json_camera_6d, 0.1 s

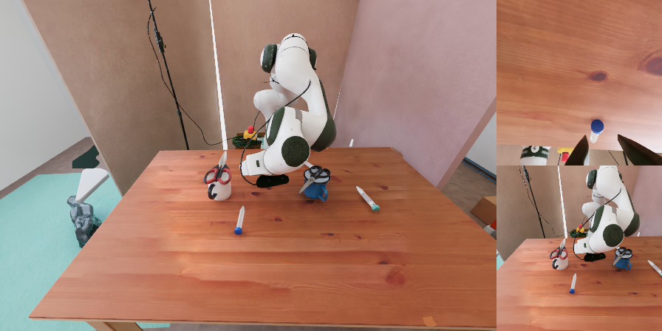R 52 15 777, -18 14 97, -96 17 -20, 42. Camera 490, -4 -83 -55
{"arm": {"position": [0.052, 0.015, 0.777], "rotation": [0.193, 0.976, -0.102, -0.965, 0.170, -0.200], "gripper": 0.042}}

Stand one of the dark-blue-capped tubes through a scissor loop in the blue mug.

{"arm": {"position": [0.051, 0.015, 0.782], "rotation": [0.197, 0.976, -0.097, -0.963, 0.174, -0.205], "gripper": 0.042}}
